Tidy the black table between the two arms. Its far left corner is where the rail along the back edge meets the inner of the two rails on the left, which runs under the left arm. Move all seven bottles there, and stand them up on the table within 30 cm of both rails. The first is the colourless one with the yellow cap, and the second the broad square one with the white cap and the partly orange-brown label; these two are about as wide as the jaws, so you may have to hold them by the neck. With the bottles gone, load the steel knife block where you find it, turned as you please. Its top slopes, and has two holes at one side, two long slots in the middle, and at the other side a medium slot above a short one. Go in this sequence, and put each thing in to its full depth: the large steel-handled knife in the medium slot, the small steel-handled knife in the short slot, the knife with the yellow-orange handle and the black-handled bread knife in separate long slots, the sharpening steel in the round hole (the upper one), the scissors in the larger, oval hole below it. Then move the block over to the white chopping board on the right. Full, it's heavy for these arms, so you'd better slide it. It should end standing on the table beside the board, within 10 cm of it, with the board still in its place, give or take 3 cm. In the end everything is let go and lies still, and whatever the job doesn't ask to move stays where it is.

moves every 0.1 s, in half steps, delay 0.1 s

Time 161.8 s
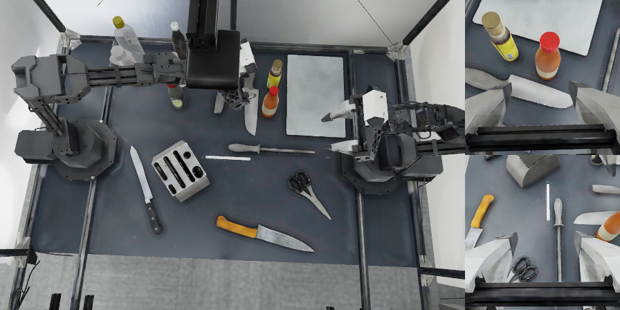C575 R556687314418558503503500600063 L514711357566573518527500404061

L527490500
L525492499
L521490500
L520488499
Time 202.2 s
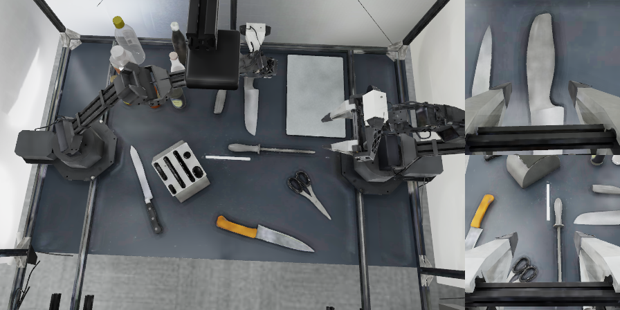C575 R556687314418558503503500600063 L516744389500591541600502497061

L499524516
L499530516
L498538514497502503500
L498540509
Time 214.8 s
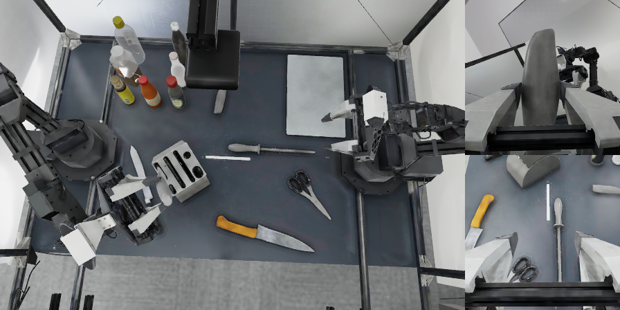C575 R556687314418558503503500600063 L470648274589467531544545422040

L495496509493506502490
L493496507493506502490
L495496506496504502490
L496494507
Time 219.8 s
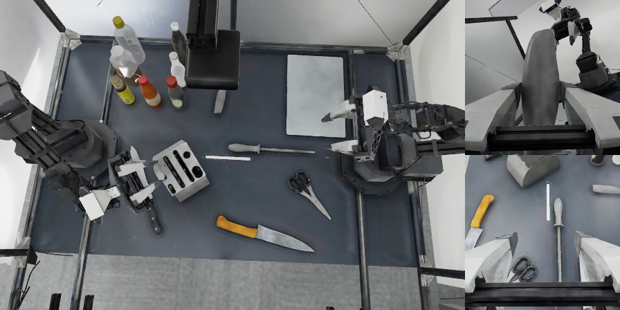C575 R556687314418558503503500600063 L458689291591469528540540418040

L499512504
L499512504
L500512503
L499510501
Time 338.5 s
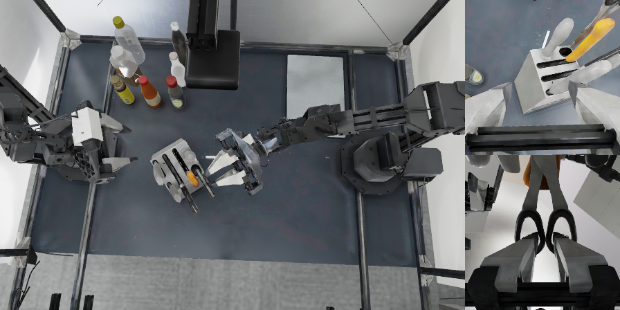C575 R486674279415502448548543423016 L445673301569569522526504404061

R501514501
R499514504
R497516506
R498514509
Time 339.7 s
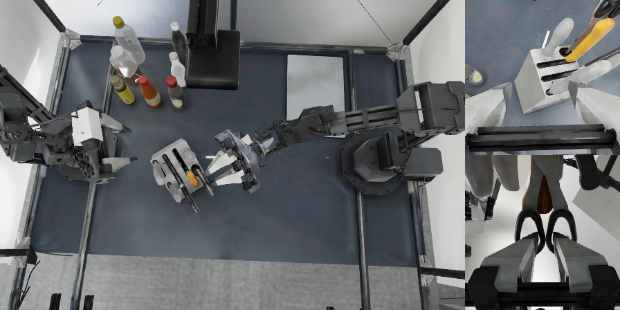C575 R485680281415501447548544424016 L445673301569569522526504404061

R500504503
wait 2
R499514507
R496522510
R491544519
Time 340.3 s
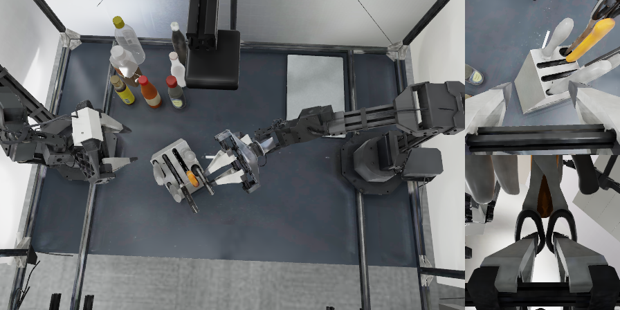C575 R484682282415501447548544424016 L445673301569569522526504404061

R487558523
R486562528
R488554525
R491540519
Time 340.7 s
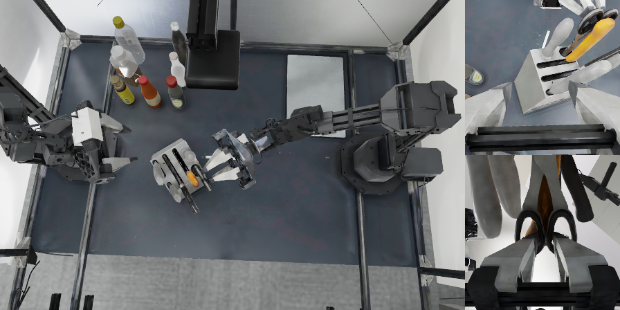C575 R482691286415502448548544424016 L445673301569569522526504404061

R494532513
R495528509
R497520506
R496516507
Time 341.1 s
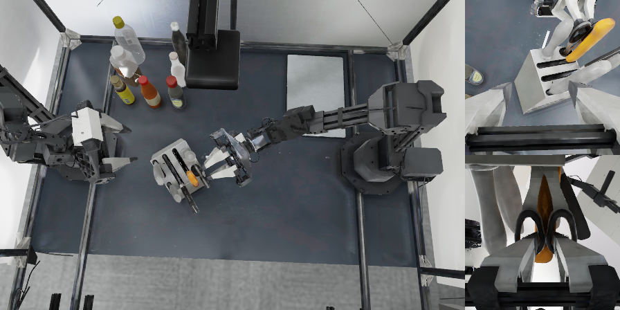C575 R481697288415502448548543424016 L445673301569569522526504404061

R497516506
R498514509
R499508501
R499512501
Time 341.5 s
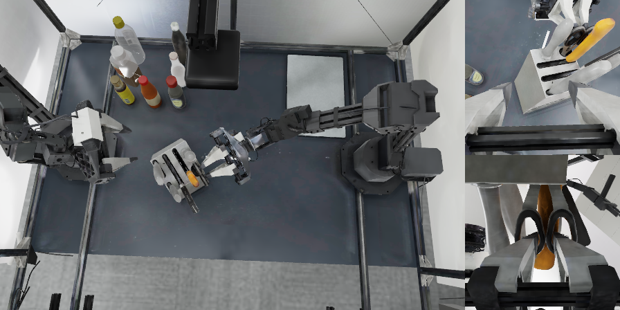C575 R480700290415501448547543423016 L445673301569569522526504404061

R500514500
R499512499
R500510497
R500508497
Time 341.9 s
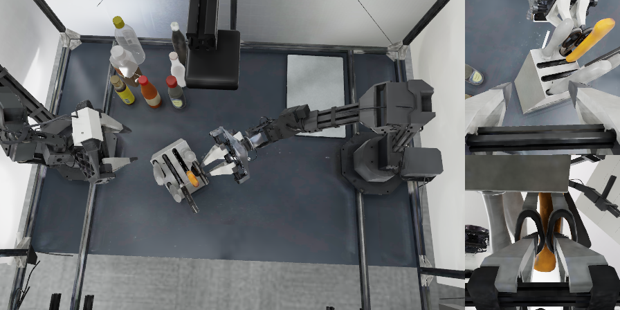C575 R480701291415500448547543423016 L445673301569569522526504404061

R499510499
R500512497
R500510497
R500512497
R500508497
R500508497
R500508497500500497514 L496526496
R499508499501500496509 L491552492501496499500
R501506496500500497506 L485574489501494499500
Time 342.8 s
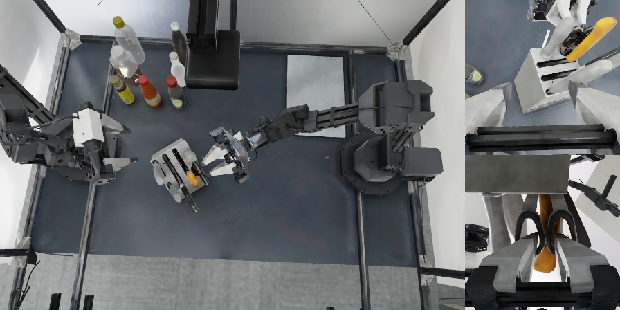C575 R479702291414501448547543423021 L445675301568569523527504404061

R501494496 L484580488503496497500
R501492496 L484584488503496497500
R501494496 L488556495
R517494505 L491558495504496498500
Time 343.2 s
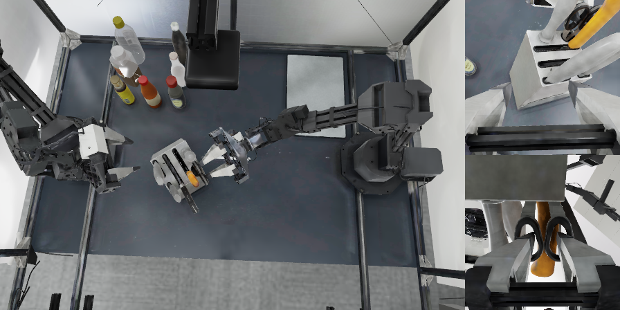C575 R479703291414502448547543423024 L442688299569568525531504405061

R530496514 L493568493504494496500
R539496525 L490582491507492495500
R531494520 L493558493506496497500
R531494523506500503500 L496558496506494497500
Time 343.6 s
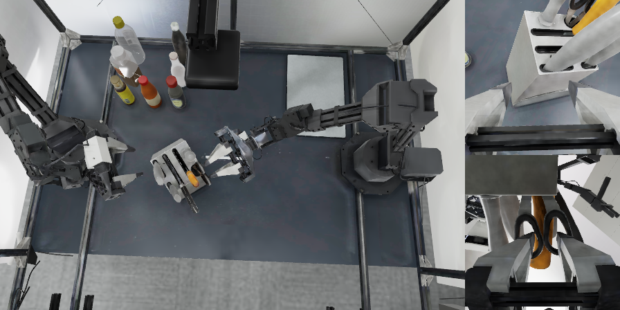C575 R484704292415502447548542423024 L441699298569566529535504407061

R535494527509498502500 L497570494505492494500
R540496531510498504500 L497584492507490493500
R528496526509500502500 L497558494507494495500
R518498516514498502500 L497558497505494494500
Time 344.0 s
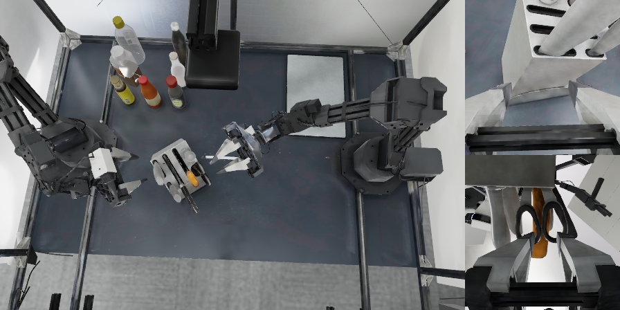C575 R489704295416503446549545426024 L440710296570563533541503409061

R512500508523494505500 L496568496504492493500
R509504505527494506500 L494582492504492493500
R505498510520496505500 L496556496506494497500
R503496508522496506500 L494558497507494495500
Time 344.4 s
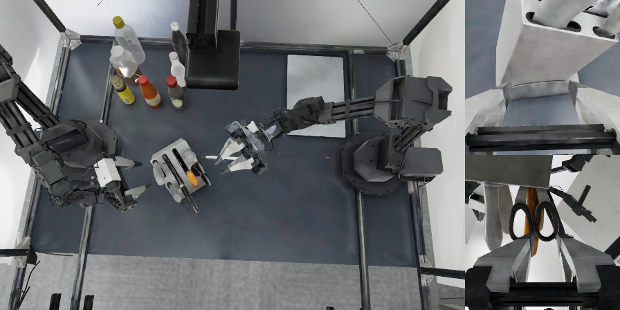C575 R492705295418509443552553434024 L440722294571560538546502411061

R502496510526494507500 L493566496504492493500
R501494511530494509500 L490580493505492491500
R498490511523496507500 L492556500505496494500
R499494513526494507500 L494556503504496496500
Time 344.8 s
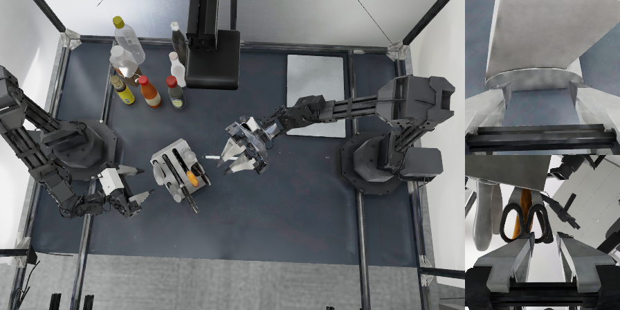C575 R493707295421516441555562444024 L439733292571556542550500413061

R501496511534492510500 L497566506505494494500
R501492511529494510500 L497558506504496496500
R501494511533492508500 L496530507
R502498510540490509500 L498508509
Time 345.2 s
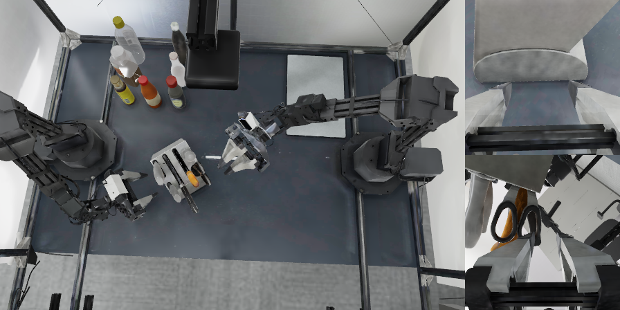C575 R494708294424523439556571457024 L440743291572554544552499415061

R502498510546488512500 L496502513
R502500510546488512500 L495500512
R503500508547486511500 L495498512
R503500503547486511500 L495498512
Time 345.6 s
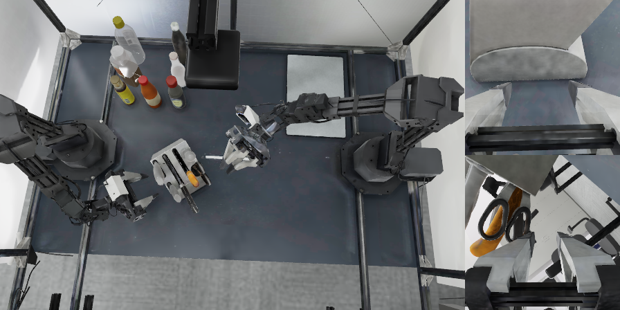C575 R496711295428535440556581481024 L440743291572554543552500414061

R504498501549484512500 L496498510
R504498501549484512500 L497498506
R503498503549484512500 L497498503
R501498501549484512500
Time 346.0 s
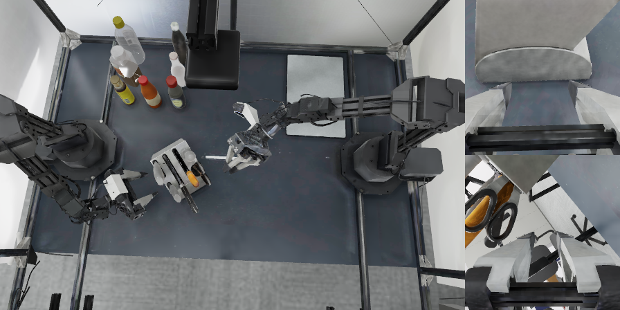C575 R498713295432549444554584508024 L439743292572553544552501415061

R500498503547484511500
R500498503547486513500
R502498504546486512500
R502496504546486512500
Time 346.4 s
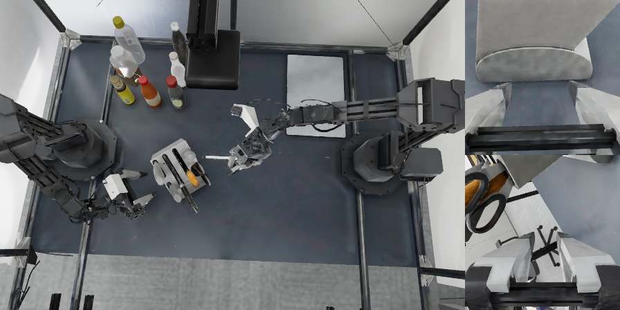C575 R499715294436560452548580536024 L439743292572553545552500415061

R500498506547486511500
R499498504547486511500
R499498504547484513500
R497494506547484513500
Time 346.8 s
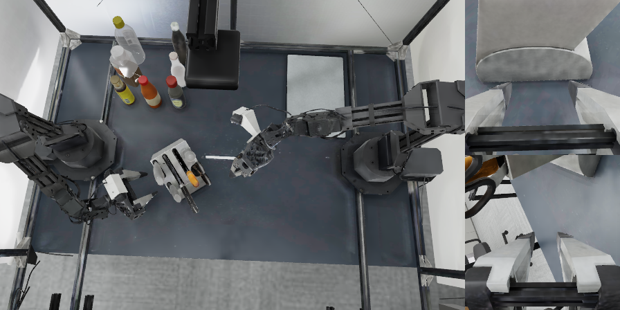C575 R501718294438569463541569560024 L439743292572553545552500415061

R499496507547486513500
R500500506547484513500
R502506513547484513500
R505516521547484513500
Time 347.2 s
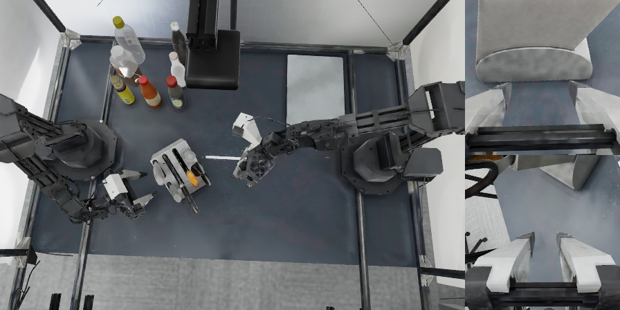C575 R502719294437574477531551580024 L439743292572553544552500415061

R507524534546486515500
R506532544546484518500
R507538555542486519500
R507544561541486521500
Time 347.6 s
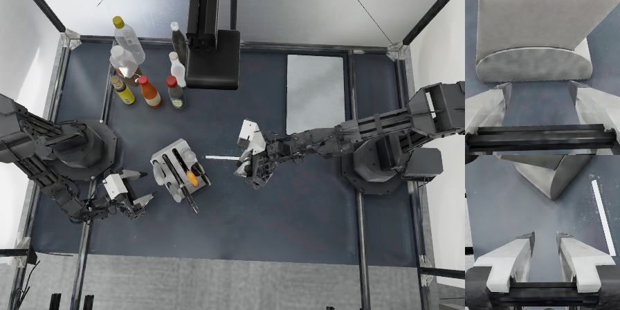C575 R504725300433574491520530593024 L439743292572553544552500415061

R504536552529490516500
R503540557525486512500
R500528538516490506500
R501518525506496503500
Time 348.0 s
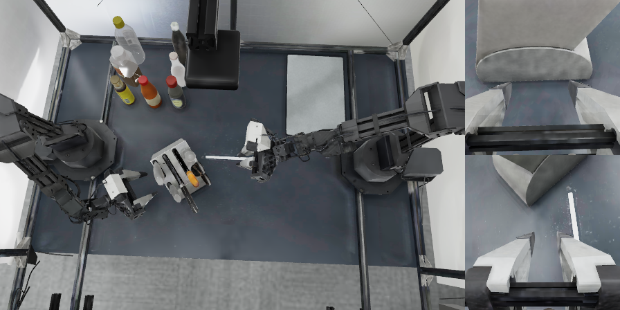C575 R505731308427569498512515598024 L439743292572553544552500415061

R500506508
R499506504
R497504503
R499506504
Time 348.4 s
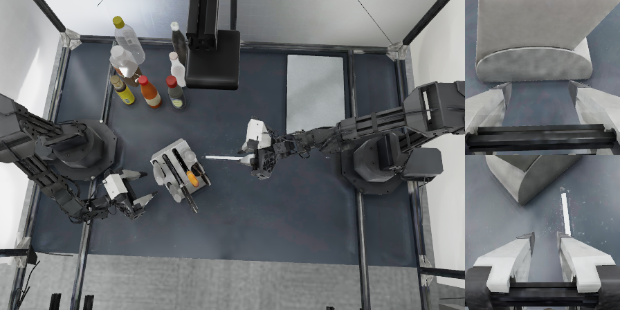C575 R505732310427568498510514599024 L439743292572553544552500415061

hold
R500504503
hold
hold
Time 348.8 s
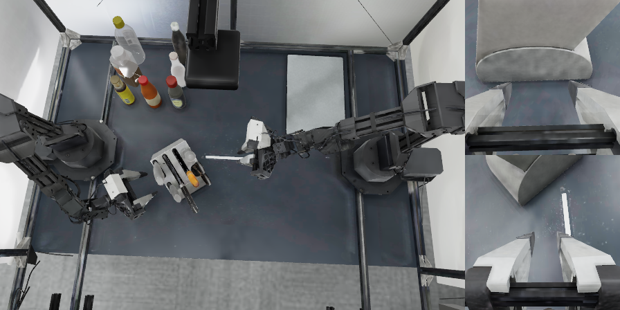C575 R505732310427568498510514599024 L439743292572553544552500415061

hold
R501516525513494506500
R499528540520488510500 L500500500501498501500
R499526545519496512500
R500518533512502508500 L501500501
R501522531512500508500
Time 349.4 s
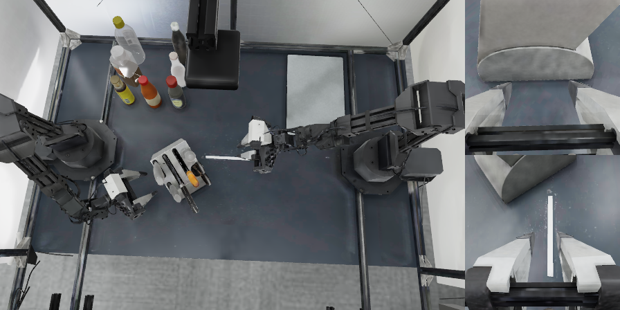C575 R505736316424564501503502600024 L439743293572553545553500415061

R500530541517496511500
R489530544523486513506
R479530538526476516506
R468518517526466513513
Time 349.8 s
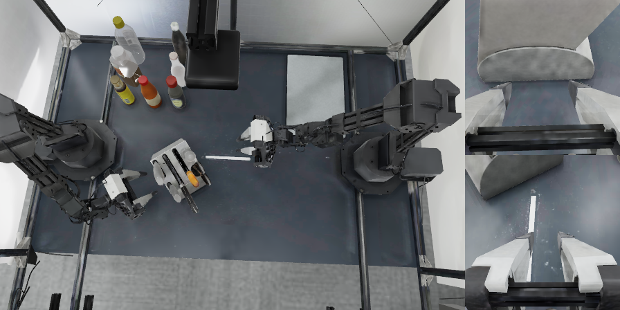C575 R504741323419559504498490599027 L439743293572553545553501415061

R458508502525462512510
R443490486523458510514
R435480479519458509510
R453480484513472506505
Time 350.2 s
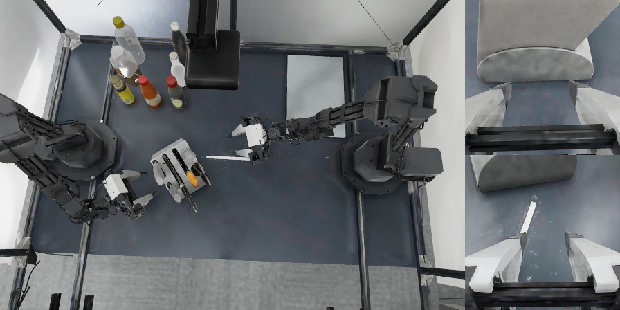C575 R499744324417555495479477595042 L439743293572553545553501415061

R458480486512476505510
R460480485510476507509
R460482485512476505505
R466482490509484505500
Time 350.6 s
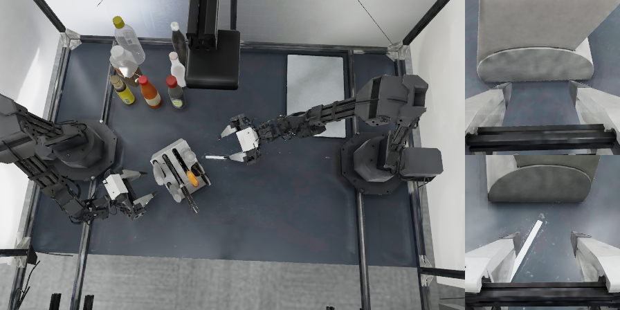C575 R491743320418554483461468586056 L439743293571553545553501415061

R470484494504488504506
R473488494503490503506
R473488494504490504500
R474488496504492504500
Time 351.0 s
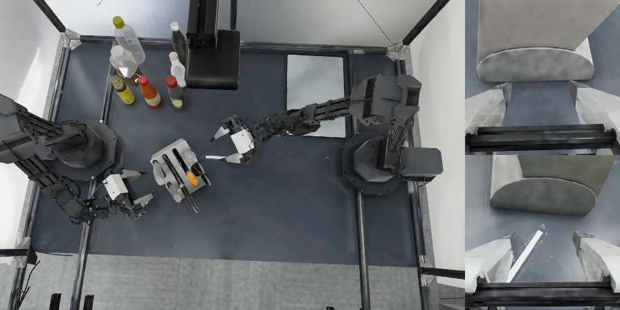C575 R487742318419555478454465581061 L439743293571553545553501415061

R474488496503492506500
R474486493502494504500
R478486494502496504500
R484486499
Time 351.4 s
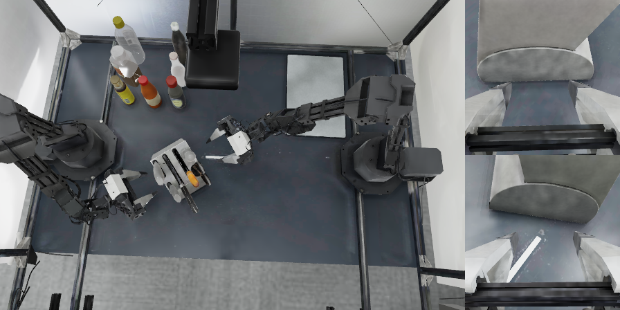C575 R485743318420555475450462578061 L439743293571553545553501415061

R487486499
R489486498
R490486499
R490484499
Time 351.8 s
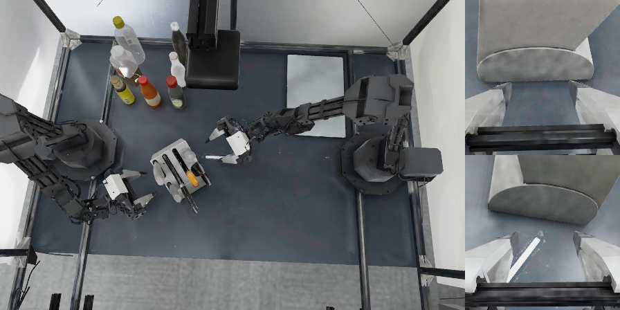C575 R484743318420555475450462578061 L439743293571553545553501415061

R491486498
R494490497
R497494497
R497494497
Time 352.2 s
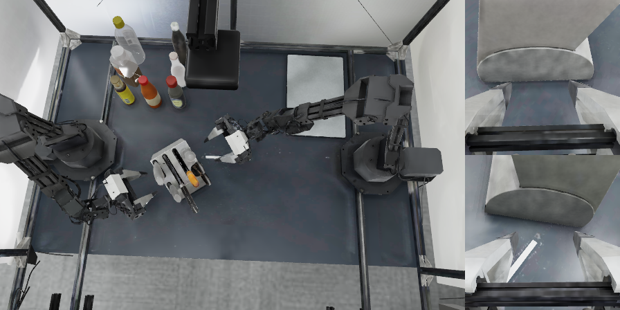C575 R483742318419554475450461578061 L439743293571553545553501415061

R500496497
R500494497
R499496499
R500496500
R499496501
R499496501
hold
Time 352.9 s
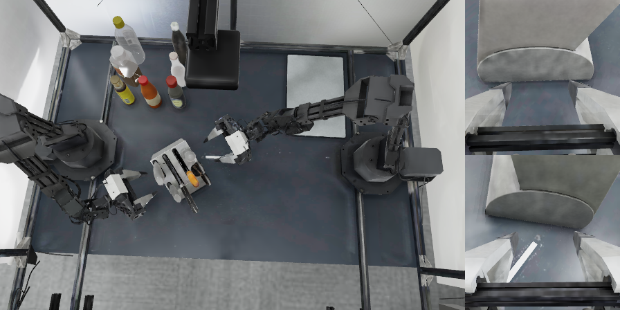C575 R483741317419554475451461578061 L439743293571553545553501415061

hold
R489514498 L510516504
R480528492 L519530512
R474546490497498497500 L525540517
R475554486 L525540517
R483540492 L516528512501502499500
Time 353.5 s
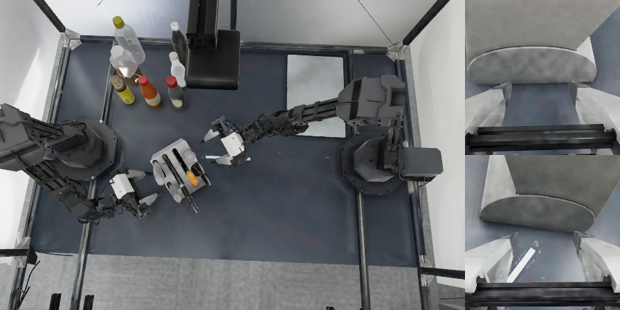C575 R479744317419553475451461578061 L442748294571553545553501415061

R485528489 L515514513
R482516487 L515502516
R488514486 L511500518
R490514488 L509500517
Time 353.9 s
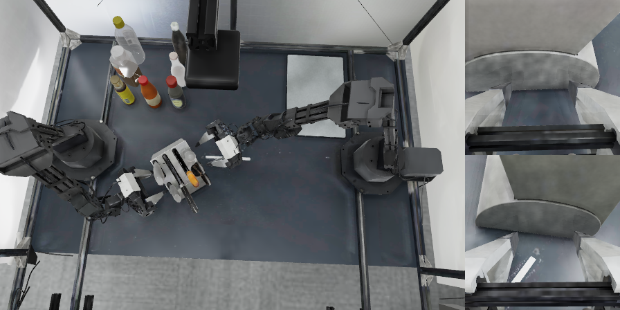C575 R476746315419552474451461578061 L446750295572553545553500415061

R490516491 L509498514
R488516489 L511498515
R493518493 L509496511
R494516492 L508496512
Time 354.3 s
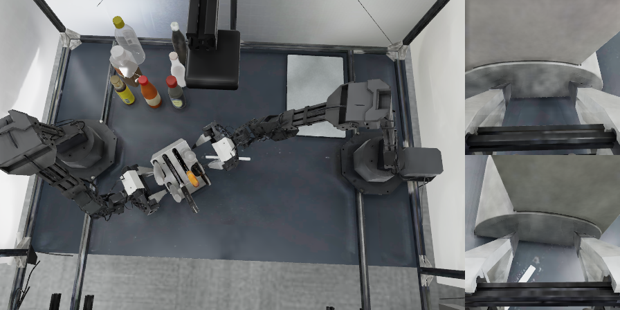C575 R473746314419552474451461578061 L448750297572553545553501415061

R494516492 L511494515
R491514489 L515494516
R492514488 L511494518
R494510486 L508494518
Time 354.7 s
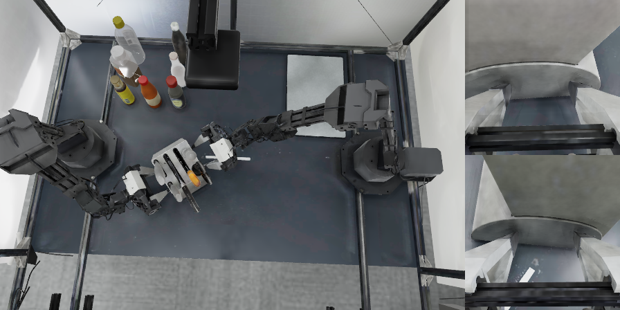C575 R472747314419553475451461578061 L449751296573553543551501414061

R495508485 L507492520
R495508485 L508492518
R495508485 L508492518
R495508485 L507492520
R495508485 L508492518
R495506485 L507492520
R495508485 L507494520
R495508485 L508492518
R486502479 L511486521
R478494474 L512480522
R488494475 L520480526
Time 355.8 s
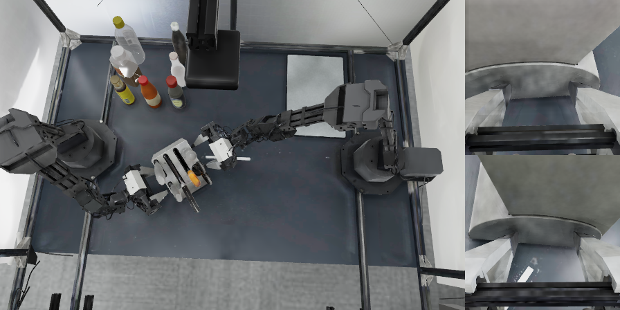C575 R472747315420554476451462578062 L449751296572554543550501414061

R499494475 L527484530500494497500
R513494474497494503500 L535486532500492497500
R524496476497494503500 L544486538501492496500
R536492481497494503500 L556486540501490496500
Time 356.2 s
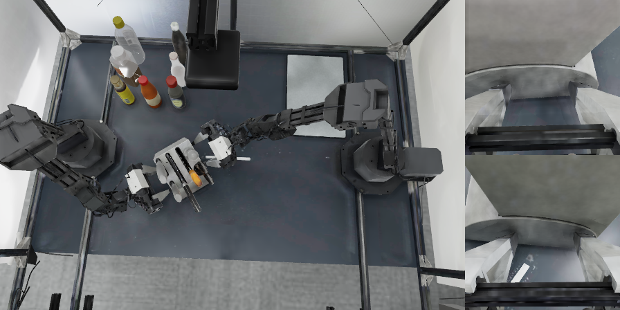C575 R473747316419555478452462579062 L451750297573555542549502413061

R546492482496494502500 L564486542500490494500
R559490486494492503500 L576490547500490494500
R566490490496492504500 L584490550500490494500
R572488495496494504500 L592490554501490496500
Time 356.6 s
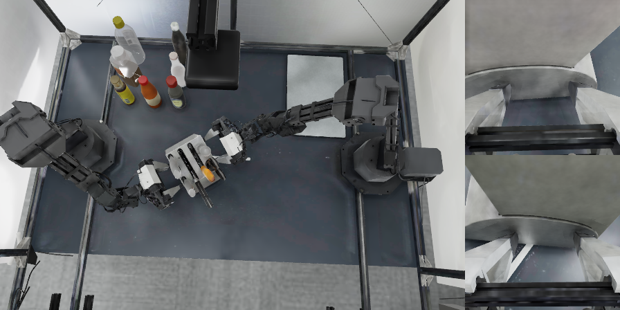C575 R480748319420555478452462579062 L458750300573554542549502413061

R575490498497494503500 L593492555500490497500
R560492490497494503500 L577490552498490496500
R559492492497494503500 L577490552498490496500
R566492493497492503500 L586488551500492494500
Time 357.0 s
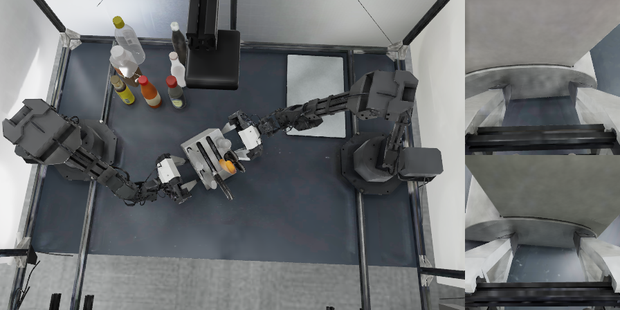C575 R494747324419555478452462579062 L472750304572555542549502413061

R565494494497492503500 L585488553500490494500
R569498498496494502500 L586486557500490494500
R574498499496494502500 L592484559500490494500
R571500500496494502500 L588484558500490494500
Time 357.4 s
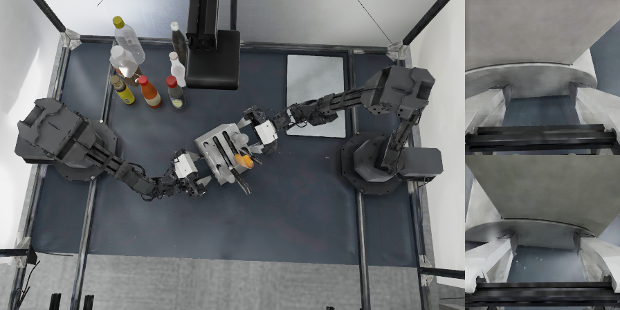C575 R505746328419554477452461579062 L483751308572555542549503413061

R572500501496494502500 L590482558498490493500
R575502504497494500500 L592480559498490493500
R564504498497494500500 L581480557498492493500
R564506498497494500500 L579480559498492493500
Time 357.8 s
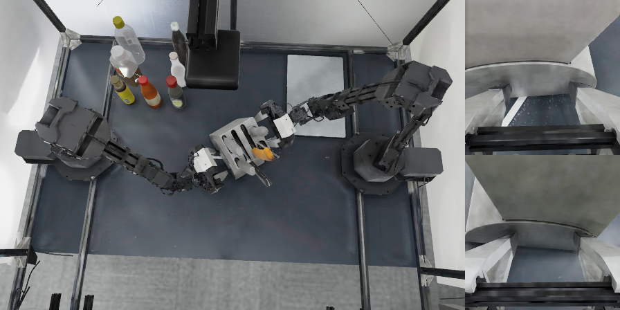C575 R516745332419554477452461579062 L494752312571556542549503413061

R569506498496494499500 L585478558500492492500
R569506501496494499500 L585476561500490492500
R564506498494494500500 L579474561500490492500
R552508493493494499500 L566474555500492492500
